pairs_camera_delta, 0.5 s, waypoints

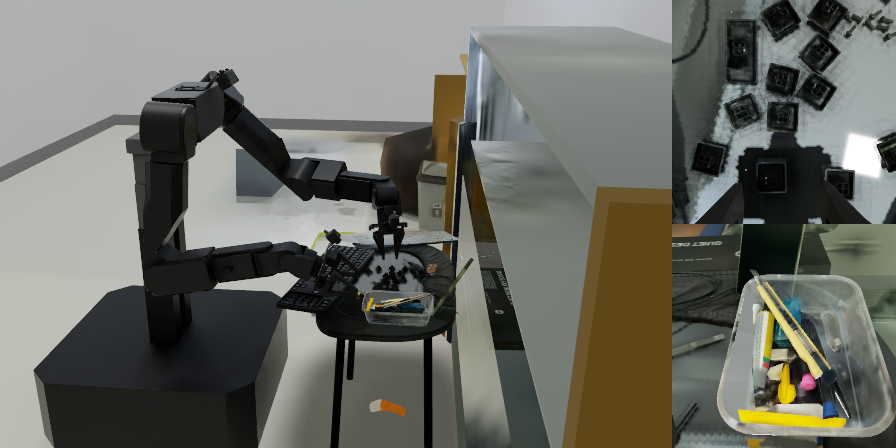R 45 140 1697, 93 36 3, -10 35 -93, 99. L 153 89 1969, 6 99 -9, -99 5 -12, 34. Camera 802, 0 -94 -34

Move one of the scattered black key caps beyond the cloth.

R: position x=-1 y=+2 z=+1 grip=-1 | L: position x=+4 y=+33 z=+9 rotation rx=-0.1 ry=-0.4 rz=-0.3 grip=-2
